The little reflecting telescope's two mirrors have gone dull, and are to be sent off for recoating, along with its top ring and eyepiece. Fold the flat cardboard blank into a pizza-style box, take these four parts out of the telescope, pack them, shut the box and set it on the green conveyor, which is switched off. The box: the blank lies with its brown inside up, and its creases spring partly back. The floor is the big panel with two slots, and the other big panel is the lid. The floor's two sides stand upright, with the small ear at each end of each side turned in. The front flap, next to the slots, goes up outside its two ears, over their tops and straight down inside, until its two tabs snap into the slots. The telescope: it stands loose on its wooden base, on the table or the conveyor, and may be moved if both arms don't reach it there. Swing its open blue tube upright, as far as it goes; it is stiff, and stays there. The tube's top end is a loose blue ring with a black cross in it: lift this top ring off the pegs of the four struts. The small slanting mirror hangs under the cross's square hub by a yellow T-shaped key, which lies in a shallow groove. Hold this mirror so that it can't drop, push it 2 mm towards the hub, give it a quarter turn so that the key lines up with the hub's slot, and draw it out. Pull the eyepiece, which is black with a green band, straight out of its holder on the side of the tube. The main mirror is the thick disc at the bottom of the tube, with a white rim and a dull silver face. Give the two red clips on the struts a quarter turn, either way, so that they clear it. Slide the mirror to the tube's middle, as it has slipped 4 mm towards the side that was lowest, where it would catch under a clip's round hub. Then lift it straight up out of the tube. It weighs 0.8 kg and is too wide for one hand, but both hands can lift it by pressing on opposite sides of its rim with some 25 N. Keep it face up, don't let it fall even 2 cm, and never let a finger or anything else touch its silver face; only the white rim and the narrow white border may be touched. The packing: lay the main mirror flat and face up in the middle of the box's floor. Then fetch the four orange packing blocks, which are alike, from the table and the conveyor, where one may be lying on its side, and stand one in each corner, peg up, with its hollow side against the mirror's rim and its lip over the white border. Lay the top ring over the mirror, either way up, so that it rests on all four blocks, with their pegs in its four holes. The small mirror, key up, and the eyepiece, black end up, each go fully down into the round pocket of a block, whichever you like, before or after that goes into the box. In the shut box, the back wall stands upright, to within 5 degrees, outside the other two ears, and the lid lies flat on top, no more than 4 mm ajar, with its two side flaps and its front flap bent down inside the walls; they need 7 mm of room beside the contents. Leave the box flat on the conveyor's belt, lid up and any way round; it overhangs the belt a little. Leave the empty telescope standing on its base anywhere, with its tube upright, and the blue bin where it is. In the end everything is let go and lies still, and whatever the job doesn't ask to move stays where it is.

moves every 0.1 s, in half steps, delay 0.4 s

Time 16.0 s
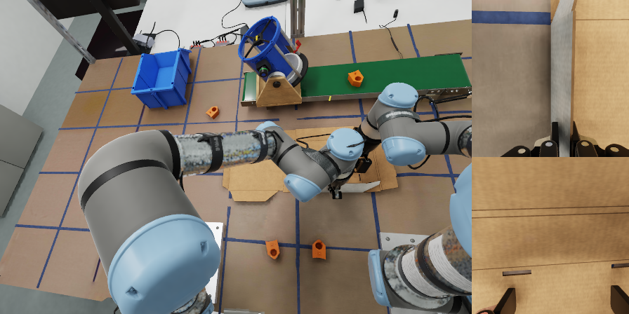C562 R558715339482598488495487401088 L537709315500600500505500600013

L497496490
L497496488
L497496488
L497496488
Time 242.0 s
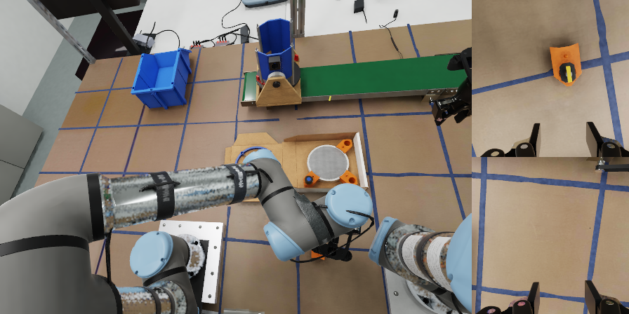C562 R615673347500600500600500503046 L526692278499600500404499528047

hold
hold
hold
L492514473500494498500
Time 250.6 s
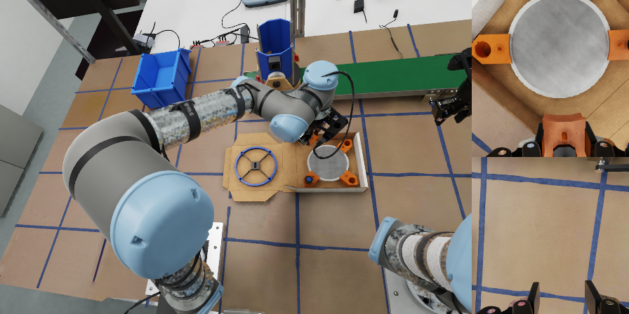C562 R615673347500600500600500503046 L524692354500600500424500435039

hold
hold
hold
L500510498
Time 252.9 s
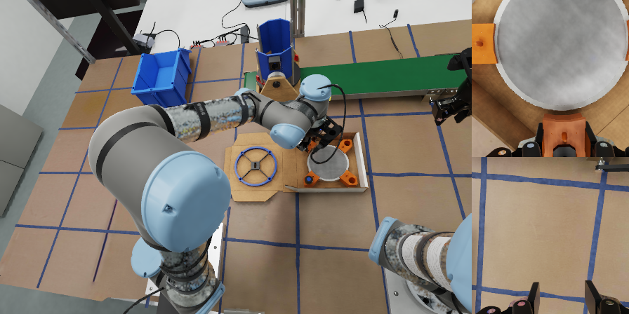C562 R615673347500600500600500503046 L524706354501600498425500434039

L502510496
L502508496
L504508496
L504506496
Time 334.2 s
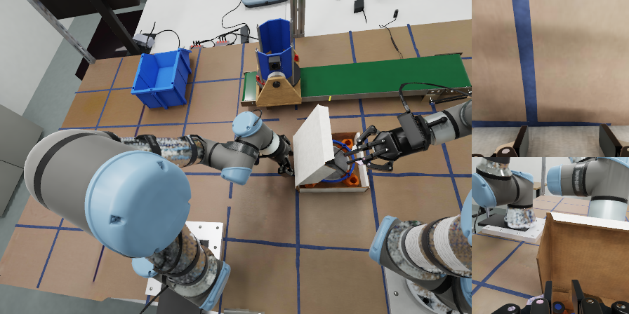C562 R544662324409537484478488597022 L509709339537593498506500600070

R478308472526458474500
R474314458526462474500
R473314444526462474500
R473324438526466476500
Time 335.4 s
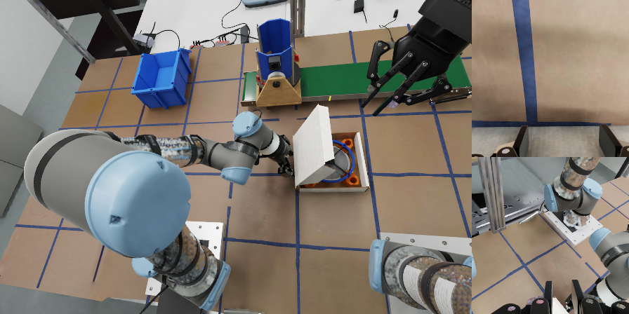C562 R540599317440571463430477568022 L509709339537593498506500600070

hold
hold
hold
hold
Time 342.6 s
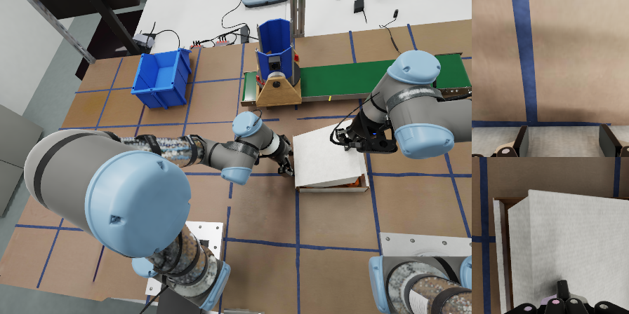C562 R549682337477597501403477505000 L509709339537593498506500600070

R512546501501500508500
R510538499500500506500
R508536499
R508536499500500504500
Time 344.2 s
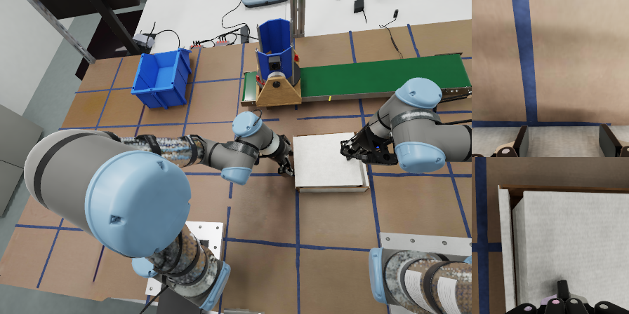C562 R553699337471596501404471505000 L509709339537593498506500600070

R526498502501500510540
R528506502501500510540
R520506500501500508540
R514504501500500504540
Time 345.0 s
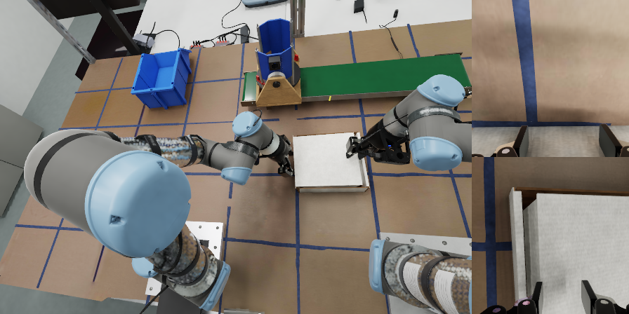C562 R556697336463593502407463505040 L509709339537593498506500600070

R498520502500500500511
R496518500500500500508
R498518500
R498516500
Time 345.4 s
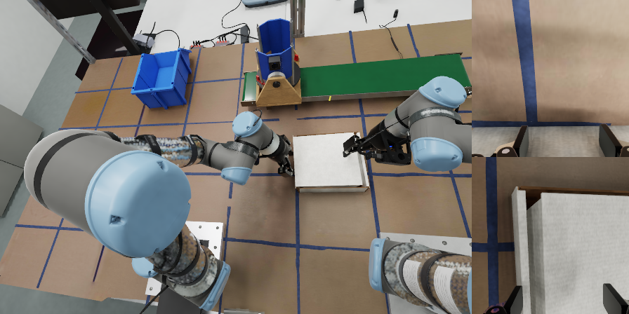C562 R557699336463593502407463505080 L509709339537593498506500600070

R498514500
R498512502
R498512502
R498510502
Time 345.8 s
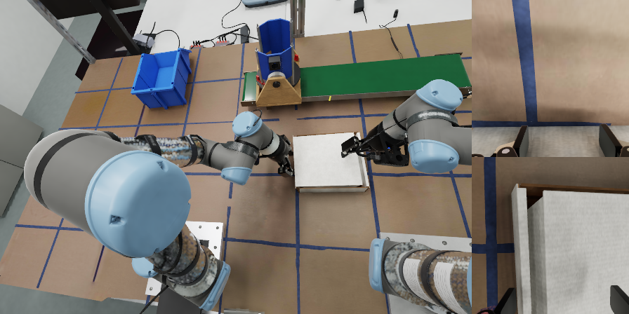C562 R557701336463593501407463505087 L509709339537593498506500600070

R498510500
R498508500
R498508500
R498508500
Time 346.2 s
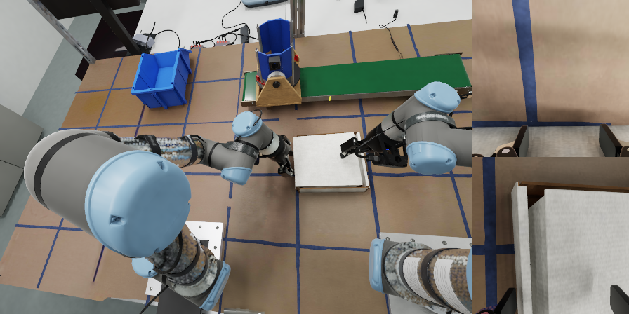C562 R556703336463593501407463505087 L509709339537593498506500600070

R498508500
R498508502
R498506502
R498506502
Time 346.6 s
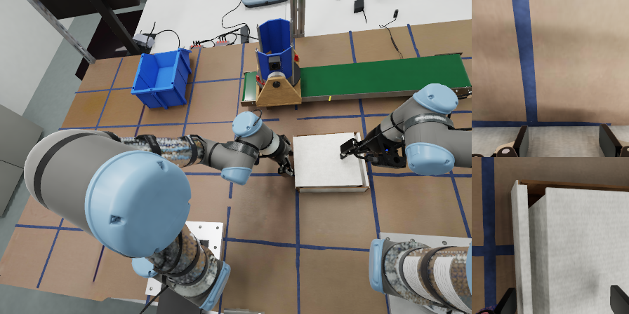C562 R556704336463593501407463505087 L509709339537593498506500600070

R500506500
R500506500
R500504500
hold
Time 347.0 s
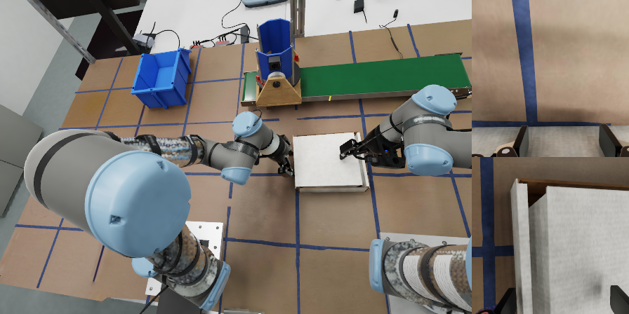C562 R556705336463593501407463505087 L509709339537593498506500600070

hold
hold
hold
R498500502 L504502500
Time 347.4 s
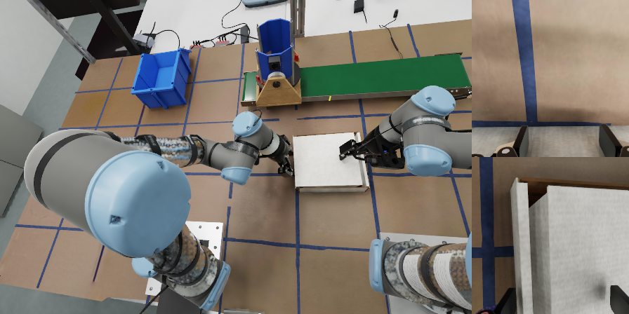C562 R556706336463593501407463505087 L509709339537593498506500600070

R494500500 L508502499
R492500501 L510502501
R490500501 L514502501
R490500501 L512500501
R492500501 L512500501
R492498501 L510500499
R490498501 L510500499
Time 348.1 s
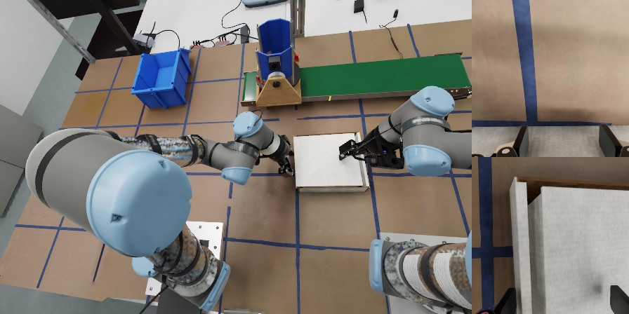C562 R555706336463593501407463505087 L509710339537593498506500600070

R492498501 L508500499
R492498503 L506498500
R494498502 L494496500
R494498500 L482496501
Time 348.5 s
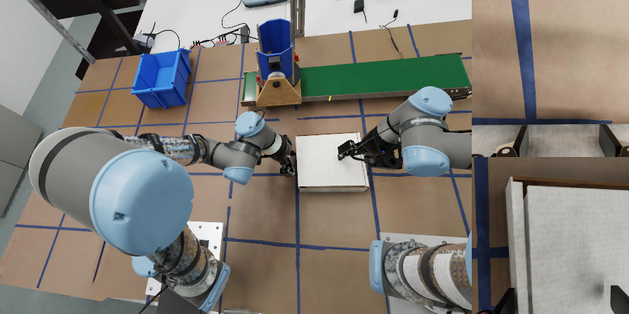C562 R555706336463593502407463505087 L510710339537593498506500600070

R494498500 L482496501
R494498500 L484484501500500498517
L486474501500500500517
L492462501500500500517
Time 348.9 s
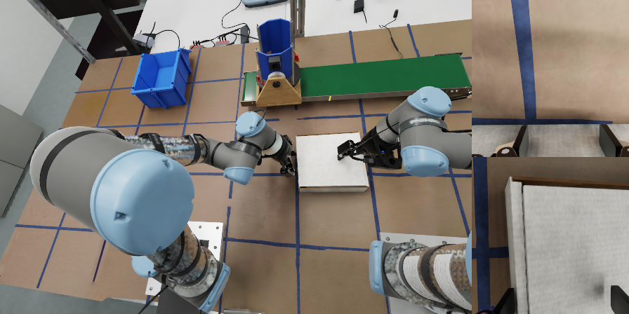C562 R554706337463593501407463505088 L510710339537593498506500600070

L494456500500500500517
L496450500500500500510
L498460502
L498470502484458499500
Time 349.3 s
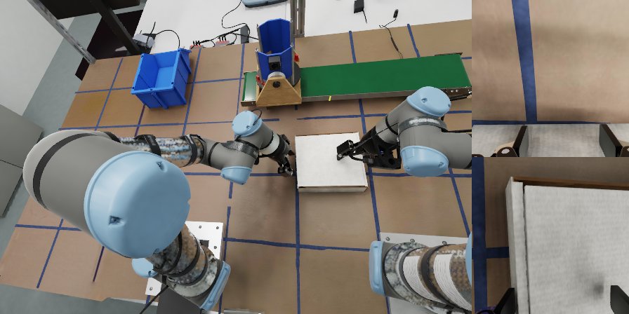C562 R554706336463593501407463505087 L508708339537593498506500600078

L498482502468416501500
L500490502452378502500
L500494500440352503500
L500496500436338503500
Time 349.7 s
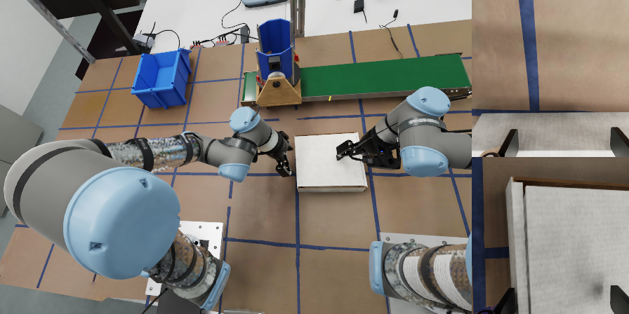C562 R554706336463593501407463505087 L508703339537593498505501600087

L500498500432332504500
L500498500430328504500
L500498500428322504500
L512500499444360503500
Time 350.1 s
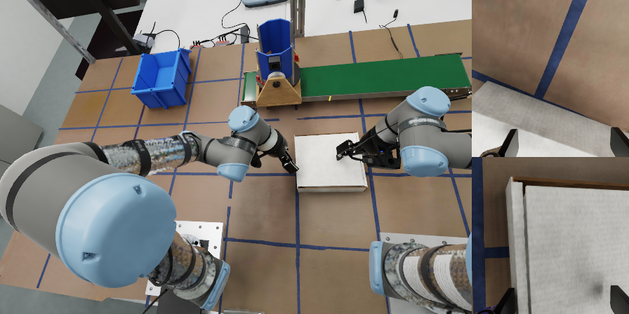C562 R554706337463593502407463505087 L508702339537593498463517591087

L524502498460398503500
L534504499474434502500
L540506499486464501500
L540508499494482500500
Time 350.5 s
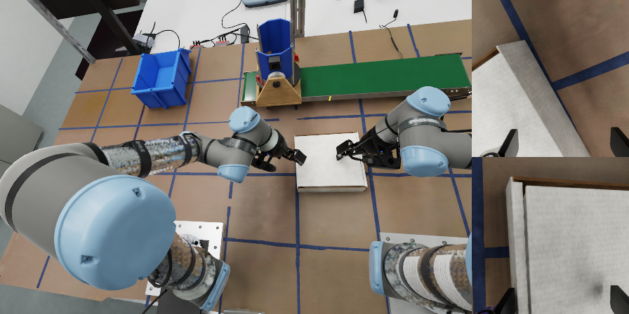C562 R554706337463593502407463505087 L508702339537593497417535543087

L532506497498492500500
L530506498
L528504498
L528504500
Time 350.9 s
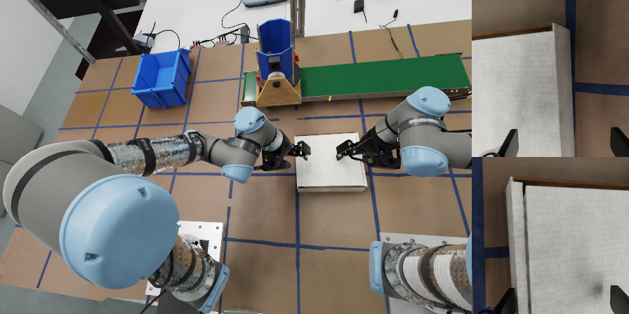C562 R554706337463593502407463505087 L512703339537593498408537507087

L528504500
L526504500
L524504500
L522504498
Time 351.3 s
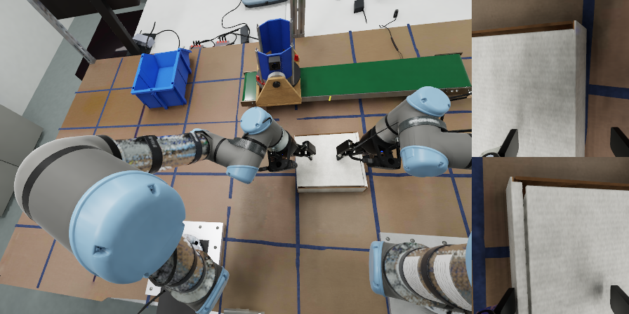C562 R554706337463593502407463505087 L515703339537593498407537505087

L520504498
L518504499
L516502501
L514502501
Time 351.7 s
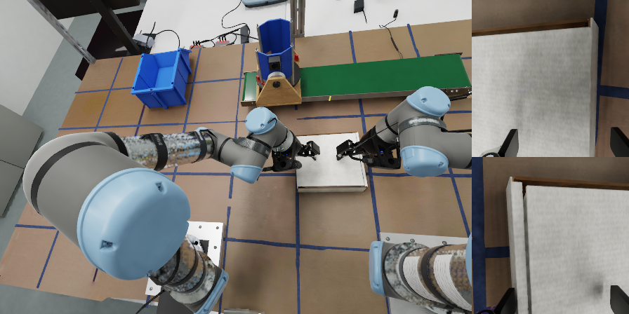C562 R554706337463593502407463505087 L518704339537593498407537505087

L512502501
L512502499
L512502499
L510500499
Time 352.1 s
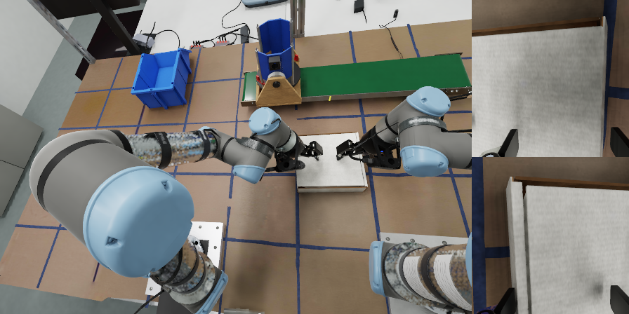C562 R554706337463593502407463505087 L520704339537593498407537505087

L508500499
L508500501
L508500501
L510500501
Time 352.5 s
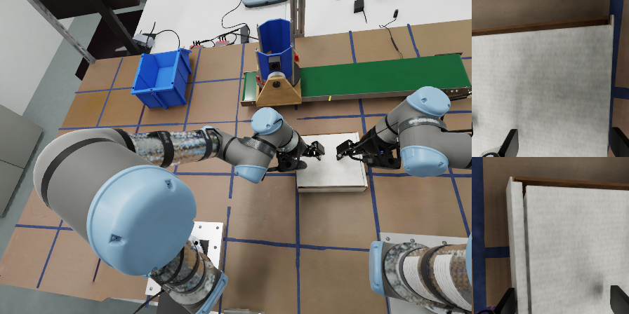C562 R554706337463593502407463505087 L522705338537593498407537505087

L508500499
L508500499
L510500499
L510500499
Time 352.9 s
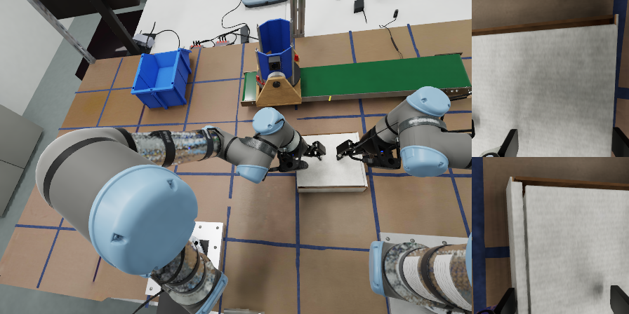C562 R554706337463593502407463505087 L522705339537593498407537505088

L512498499
L512498499
L512498499
L512498497
L510498497
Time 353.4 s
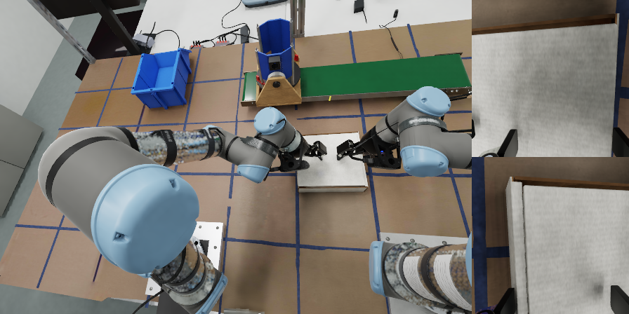C562 R554706337463593502407463505087 L523705339537593498407537505088

L510498497
L510498497
L510498497
L510498497
L510498497
L510498497
R496500500 L510498497
R496500500 L510498497
R496500500 L510498497
R496500500 L510498497
R496500500 L510498497
R496500500 L508498497
R496500500 L508498497
R496494500 L508492497
R496490500 L508488497
R496484498 L508482497
R494480500 L508478497
R501476510 L515472507500498498500
R507474517502496502500 L521468512
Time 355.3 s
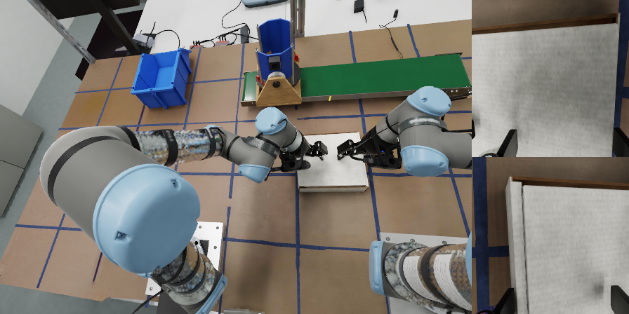C562 R555706337464593501407464505088 L523705339537593498407537505088

R512472525502494502500 L526466518500494498500
R514474527502494502500 L528468520502494498500
R514474529500492502500 L530466522502494498500
R517472531500492502500 L530466522502492498500
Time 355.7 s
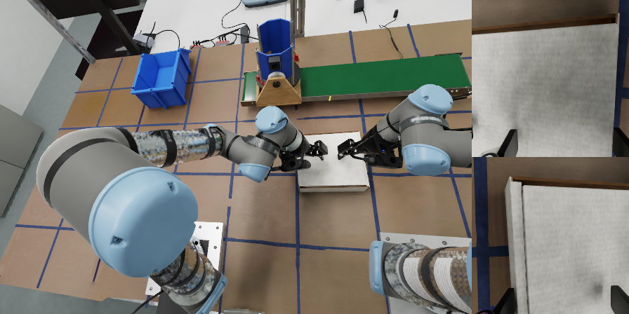C562 R555704337464593501407464505088 L524704339536593498407536504088

R517472533500492502500 L532466523502492498500
R517474531500492502500 L530466522502494498500
R517474531500492502500 L532466523502494496500
R517474531500492502500 L532466523502494496500
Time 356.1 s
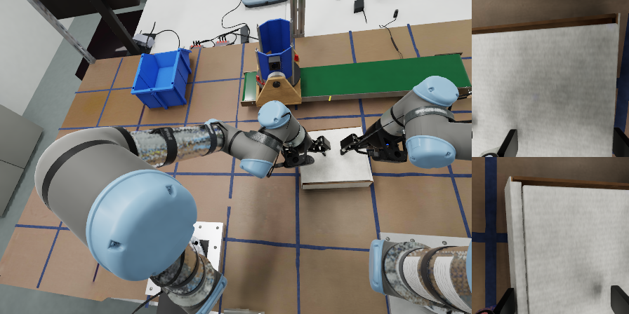C562 R557701340463593501407463503088 L526701341536593499407536502088

R519474533500492502500 L532466523500492496500
R516476529500492502500 L530470522500492498500
R517476531498492502500 L532470521500492498500
R517476531498492502500 L532470523502492498500
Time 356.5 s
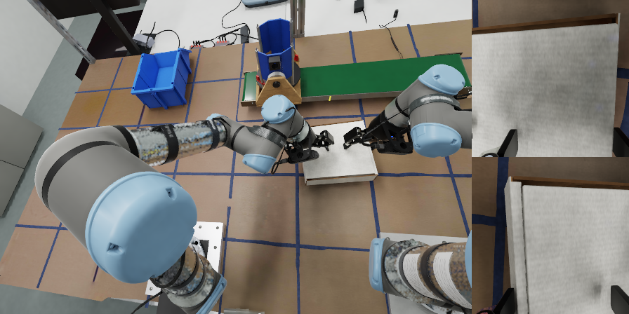C562 R560697344463593500407463499088 L529697344536593500407536499088

R517474531498492502500 L532468523502492498500
R516476529500492502500 L530470522502494498500
R516476529500492502500 L532468521502494498500
R516476529500492502500 L532468523500494498500
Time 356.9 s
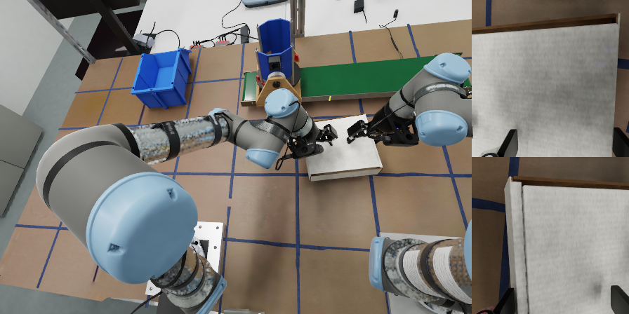C562 R563694348463593499407463496088 L531694347536593501407537495088

R517474531500492502500 L532468523500494498500
R514476529500492502500 L530470522500494498500
R516476529500492502500 L532468523502492498500
R517474531498492502500 L532468523502492498500
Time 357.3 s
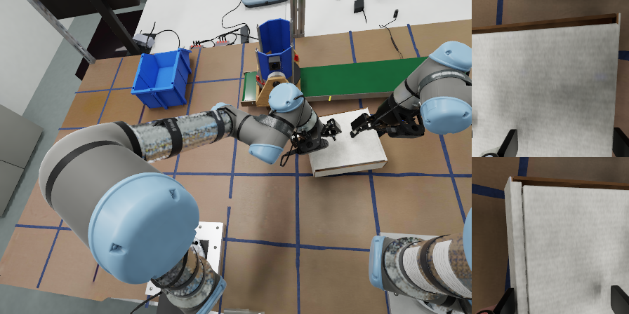C562 R565692351463593497407463493088 L534692349536593503407537492088

R517474531498492500500 L532466523502492498500
R514476529498492500500 L532468521502494498500
R514476529498492500500 L532468521502494498500
R516476529500492502500 L532468523502494498500
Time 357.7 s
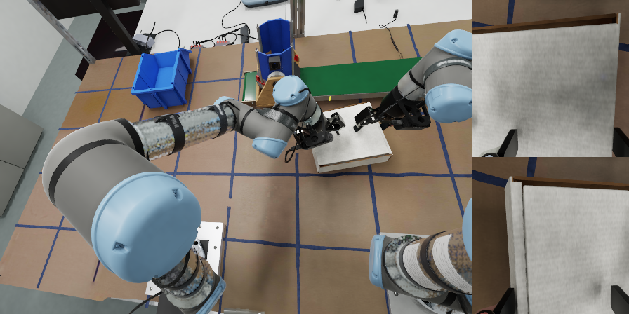C562 R568689355463593497408463490088 L537689352536593504407536489088

R517474531500490502500 L532468523502492498500
R514476529500492502500 L532470523500492498500
R514478527500494502500 L530472524
R514480525 L530474524
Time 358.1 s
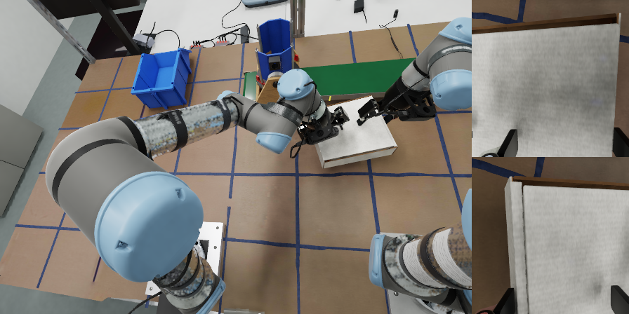C562 R570686358464593495408464488088 L539686354536593505408536487088

R516486527498494502500 L532478525502496498500
R519492531498492502500 L534482527502496498500
R519496535498490502500 L537486529502494498500
R521498536498490502500 L537490529502492498500
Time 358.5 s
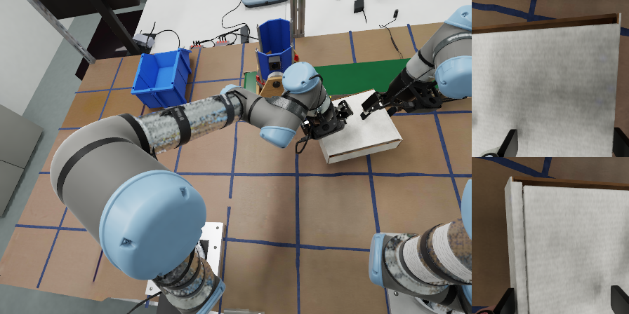C562 R573683362464593494408464484088 L542683357536593506408536484088

R521500536498490502500 L538490529502490498500
R521500538498490502500 L538492529502490498500
R521500538498490502500 L539492531502490498500
R521502538500490502500 L538492529502490498500
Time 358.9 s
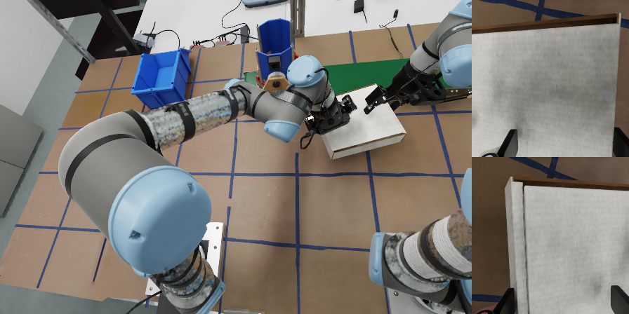C562 R576682367464593493409463481088 L545682361536593507409536481088

R521502538500488502500 L539492531502490498500
R521502538500488502500 L539492531502490498500
R521502538498488500500 L539492531502490498500
R521500536498488500500 L538492529502490498500
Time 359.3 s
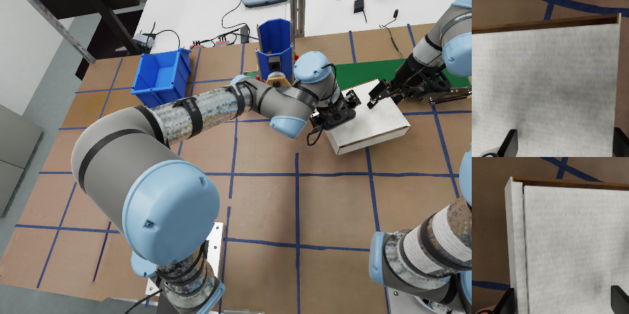C562 R579681371464593491410463478088 L548682364535593508410536478088

R521500536498488500500 L538492529502490498500
R521500536498488502500 L539492531502490498500
R521502536498488502500 L539492531502490498500
R521502536498490502500 L539492531500490498500
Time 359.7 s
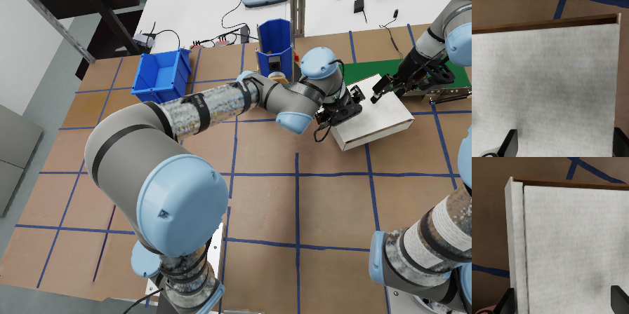C562 R582682376465593490411463474088 L552682367535593510411536474088

R521502536498490502500 L539492531500488498500
R521502536498490502500 L539492531502488498500
R519502537498488502500 L539492531502488498500
R519502537498488502500 L539492531502490498500
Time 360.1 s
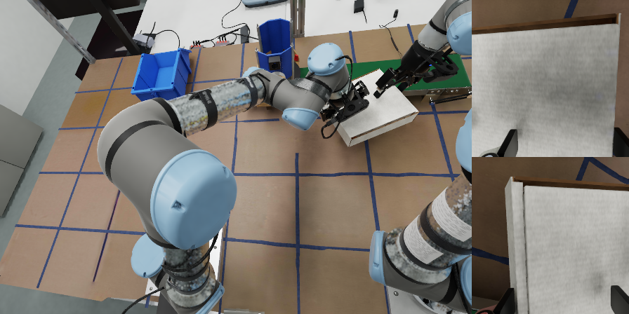C562 R586681380465593488412463470088 L556682371534593512412536470088

R519502537498488502500 L539492531502490498500
R519502537498488502500 L539492531502490498500
R519502537498488502500 L539492533502490498500
R519502537498490500500 L539492531502490498500
